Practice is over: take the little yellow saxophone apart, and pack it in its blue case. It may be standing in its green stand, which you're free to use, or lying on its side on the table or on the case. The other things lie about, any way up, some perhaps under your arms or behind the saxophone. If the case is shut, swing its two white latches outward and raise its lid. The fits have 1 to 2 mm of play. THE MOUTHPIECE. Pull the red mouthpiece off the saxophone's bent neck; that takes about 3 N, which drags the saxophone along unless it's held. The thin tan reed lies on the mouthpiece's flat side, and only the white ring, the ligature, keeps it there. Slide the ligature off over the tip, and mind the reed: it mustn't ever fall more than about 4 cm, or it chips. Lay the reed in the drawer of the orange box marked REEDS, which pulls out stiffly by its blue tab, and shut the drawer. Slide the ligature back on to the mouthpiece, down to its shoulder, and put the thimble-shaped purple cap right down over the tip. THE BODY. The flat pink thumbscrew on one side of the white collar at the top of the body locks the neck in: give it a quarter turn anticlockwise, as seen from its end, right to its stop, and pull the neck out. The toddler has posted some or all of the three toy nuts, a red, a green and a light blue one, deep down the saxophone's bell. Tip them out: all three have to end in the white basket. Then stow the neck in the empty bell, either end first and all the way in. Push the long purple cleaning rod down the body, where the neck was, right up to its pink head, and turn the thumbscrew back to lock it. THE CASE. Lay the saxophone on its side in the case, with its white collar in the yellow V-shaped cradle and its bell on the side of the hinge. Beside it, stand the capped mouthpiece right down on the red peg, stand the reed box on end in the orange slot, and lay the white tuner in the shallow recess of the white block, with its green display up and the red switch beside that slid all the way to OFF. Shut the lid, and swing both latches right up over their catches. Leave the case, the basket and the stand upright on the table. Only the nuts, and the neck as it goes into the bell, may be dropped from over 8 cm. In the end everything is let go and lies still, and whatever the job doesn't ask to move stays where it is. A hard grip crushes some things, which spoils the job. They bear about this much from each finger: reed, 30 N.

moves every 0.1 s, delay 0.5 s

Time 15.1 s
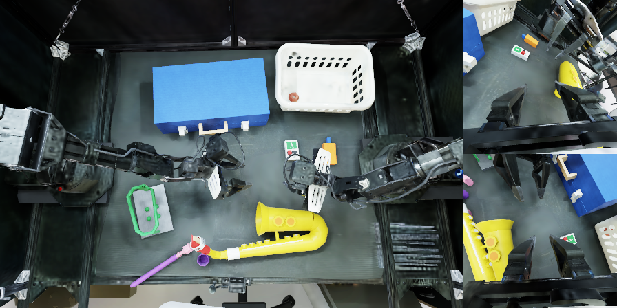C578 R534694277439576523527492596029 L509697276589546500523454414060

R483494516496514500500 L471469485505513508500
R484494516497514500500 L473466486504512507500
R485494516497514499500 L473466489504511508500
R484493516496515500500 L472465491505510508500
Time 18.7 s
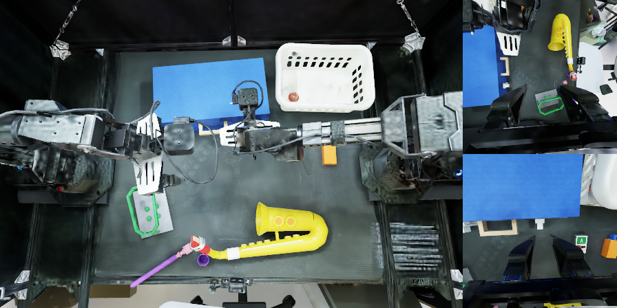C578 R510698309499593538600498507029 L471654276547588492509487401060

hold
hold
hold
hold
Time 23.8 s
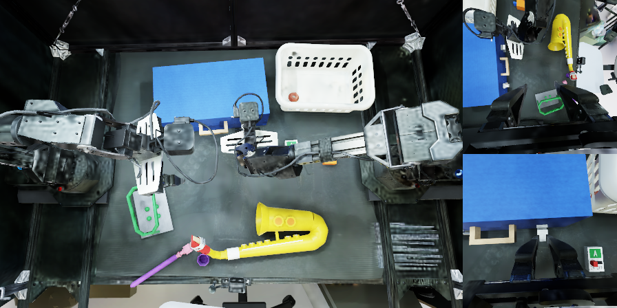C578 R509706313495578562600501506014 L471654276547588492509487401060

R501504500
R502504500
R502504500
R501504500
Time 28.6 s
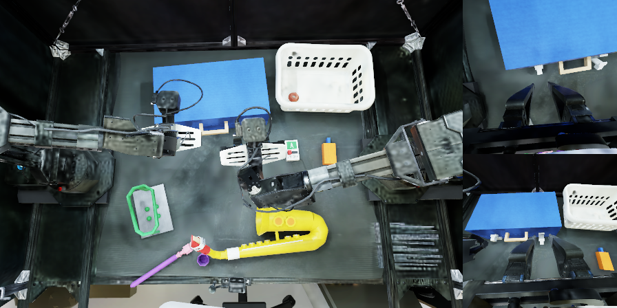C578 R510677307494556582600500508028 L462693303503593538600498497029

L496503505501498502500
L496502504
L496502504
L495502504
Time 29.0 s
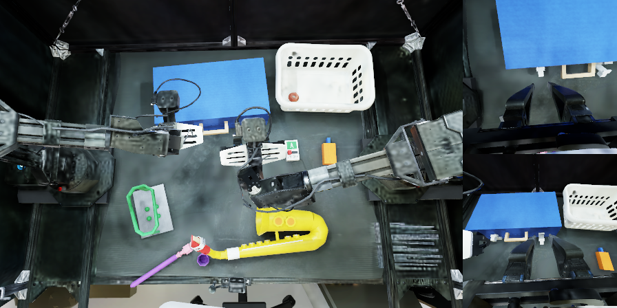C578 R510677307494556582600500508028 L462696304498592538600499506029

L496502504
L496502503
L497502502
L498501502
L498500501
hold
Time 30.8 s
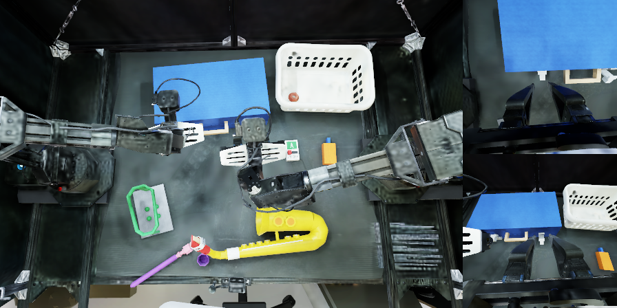C578 R510677307494556582600500508028 L461699306496592540600500508029

L500510503
L500509503
L500506503
L499504502
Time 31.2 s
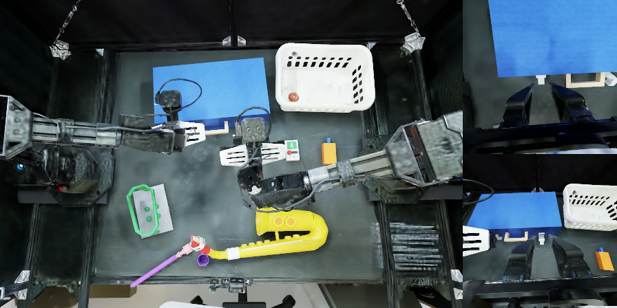C578 R510677307494557582600500508028 L462702308497592539600500508029

hold
hold
hold
hold
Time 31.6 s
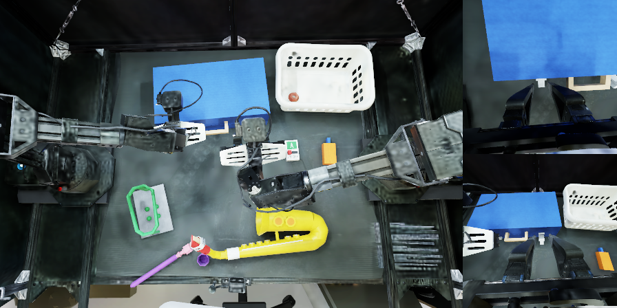C578 R510677307494557582600500508028 L462705309497592539600500507029

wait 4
L501500500500500500495
L500500500500500500495
L500500500500500500490
L500500500500500500490
L500499500500500500490
L500500500500500500492
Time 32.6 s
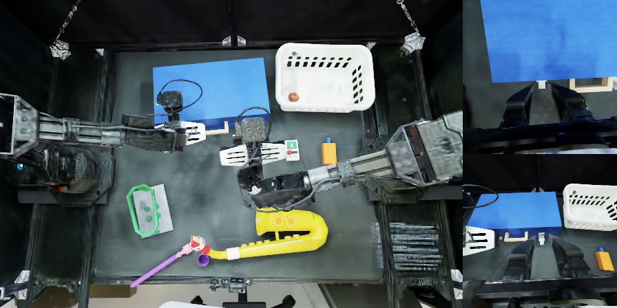C578 R510677307494557582600500508028 L462706309497592539600500507028

L500500499500500500494
L500499500500500500495
L500500499500500500495
L500499500500500500505
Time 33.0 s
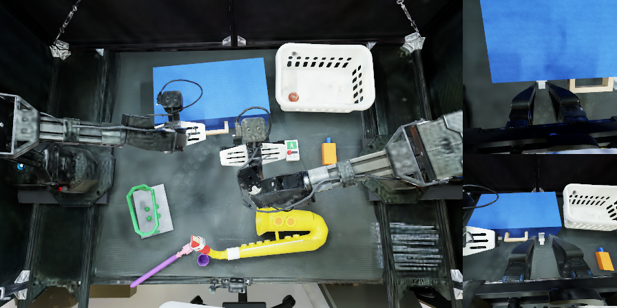C578 R510677307494557582600500508028 L462706309497592539600500507016

hold
hold
hold
hold
hold
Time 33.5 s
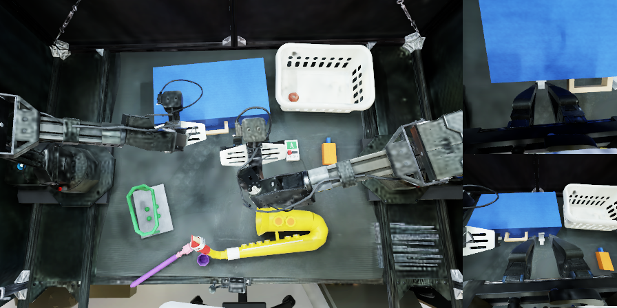C578 R510677307494557582600500508028 L462706309498592539600500507014

L500502499504500500500
L500504498507500500500
L501506497514500501500
L500507496518501502500
L500507496521501502500
L500507497521501502500
L500507497521501502500
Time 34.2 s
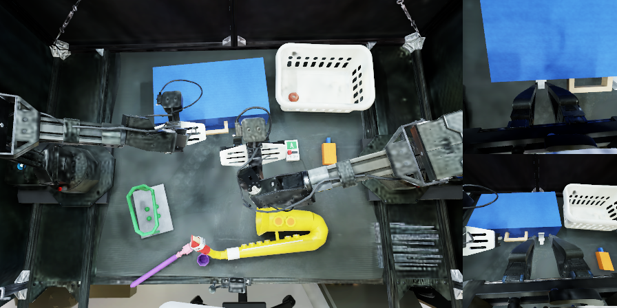C578 R510677307494557582600500508028 L462706309497591541600499508014

L500507496521502502500
L501507497522502503500
L501507497522501503500
L501505498514501502500
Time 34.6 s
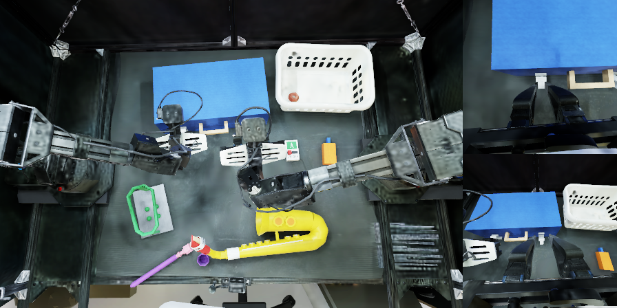C578 R510677307494557582600500508028 L462707308495580560600499509014

L501503499506501501500
L501502500
L501502500
L501502500
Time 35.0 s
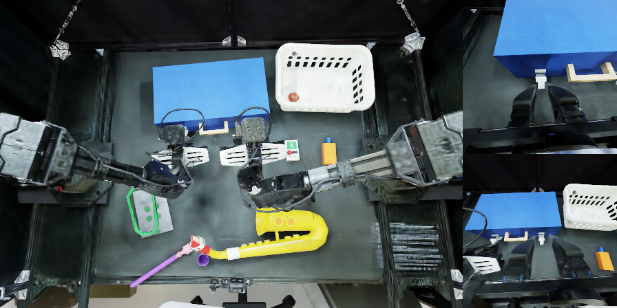C578 R510677307494557582600500508028 L462709308494561579600500508014

L502502500
L502501500
hold
hold
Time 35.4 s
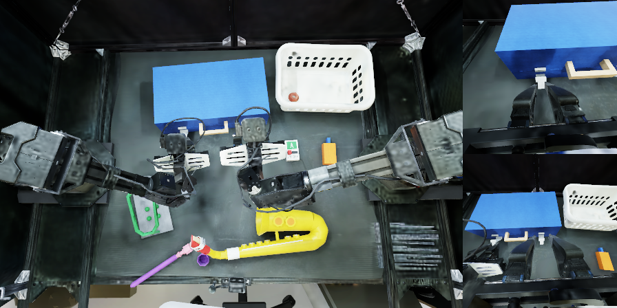C578 R510677307494557582600500508028 L462709307494554584600500507014

hold
R505494499498498497500 L501501500500500500515
R512488498496497495500 L500501500500500500515
R519480498492494492500 L501499501500500500510
R526477497490493488500 L501499501
R529475498489493487500 L501491495
R531475499489493487500 L501484489
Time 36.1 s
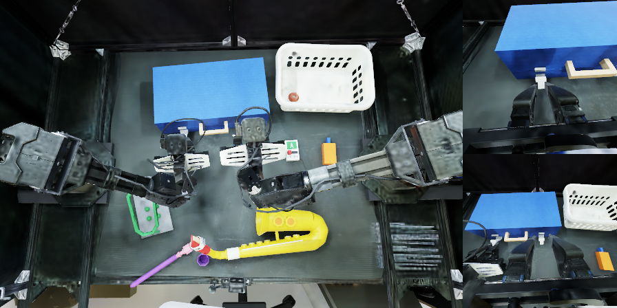C578 R510677307494557582600499508028 L462710307494554584600501507016

R531475501488493487500 L502478485501503504500
R530476500488494487500 L504475482502508508500
R529476500488494487500 L505477486503511512500
R527473499488494488500 L506480489504513514500
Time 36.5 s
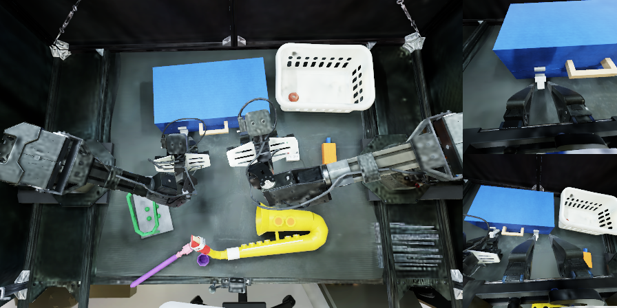C578 R514670305492563577598492516028 L462710308494554584600501507028

R517482500492496493500 L507481493504514516500
R507493501496499497500 L509481494504515516500
R501500501 L510481496505515516500
L512480497505515515500
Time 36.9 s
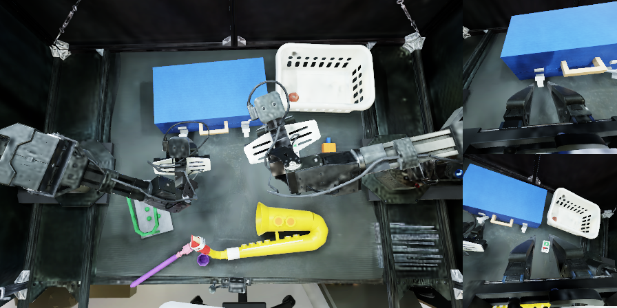C578 R525660304497575566592477530028 L463704304493552585600509503028

R499501502 L513481497504515515500
R499501502 L513481498504514515500
R499501502 L514483498504514515500
R499501502 L515484497505515515500
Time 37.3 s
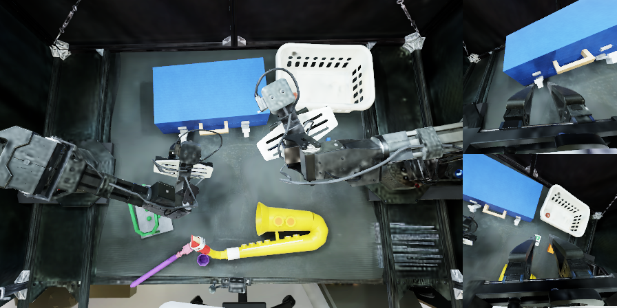C578 R531654303500580560588472537028 L464699303496547588594531488028

R499502501 L515487496505515515500
L516490494505515515500
L516495492504515515500
L516500491504515516500
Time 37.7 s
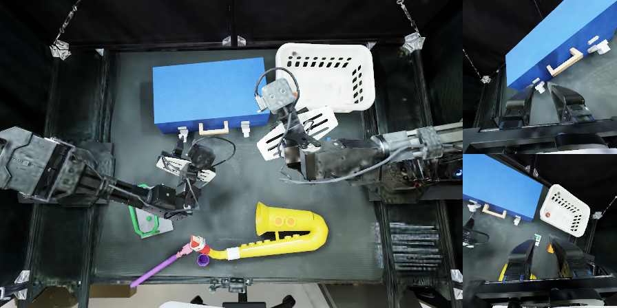C578 R531654303501580560588472537028 L468695304501543590582551474028

L515504490504515516500
L515506490505515516500
L514508490505516516500
L513509492505516516500
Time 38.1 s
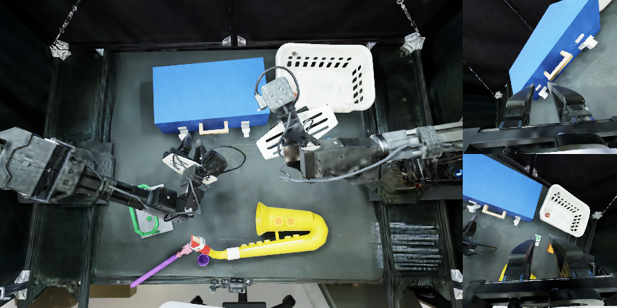C578 R531654304501580560589472537028 L471691304507540591566566466028

L512509494504515516500
L509508497504514516500
L505506498503510511500
L503506500502507508500
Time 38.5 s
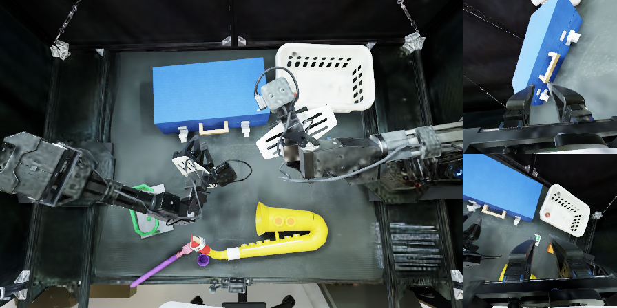C578 R531654304501580560589472537028 L476693303515538591541582459028

L502505503502506507500
L502505505502506507500
L502505506502505506500
L501505505502504505500
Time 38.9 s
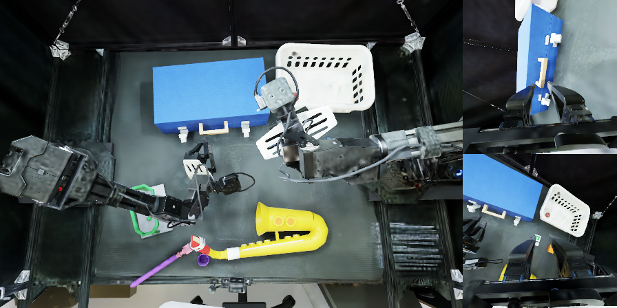C578 R531654304501580560589472537028 L481695302523538589517589458028

L500504503501502503500
L498502502
L498501501
L498501500
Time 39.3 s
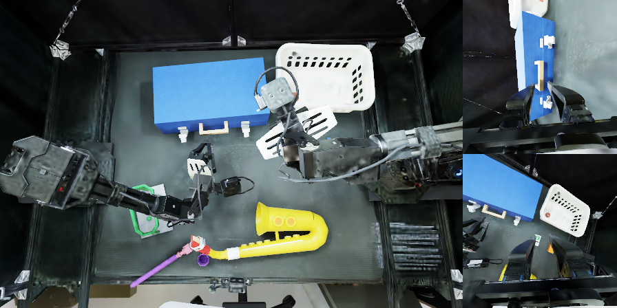C578 R531654304501580560589472537028 L482696303526539588506591458028

L498501500
L497501501
L498500500
hold
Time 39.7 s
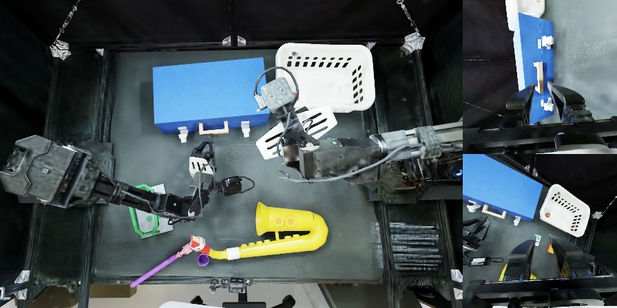C578 R531654304501580560589472537028 L483697304527539588502591459028

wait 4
L502502507
L503505513
L504507517499500499500
L503506512
L503505509
L502505508
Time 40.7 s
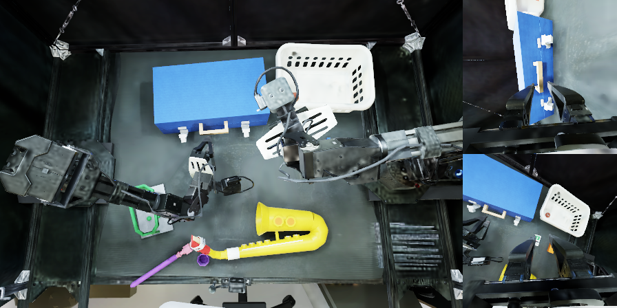C578 R531654304501580560589472537028 L483697304527539588502591459028

L502506509
L502506509
L502505509499500500500
L502505509
